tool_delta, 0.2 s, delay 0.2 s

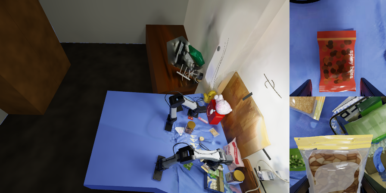R 507 1251 288, -5 100 -1, 72 3 -70, 53. L 504 1330 805, 10 95 31, 93 2 -35, 55. Camera 1382, 0 78 62, 100 0 0

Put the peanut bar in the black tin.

R490575507498499470498 L500500500500500500501
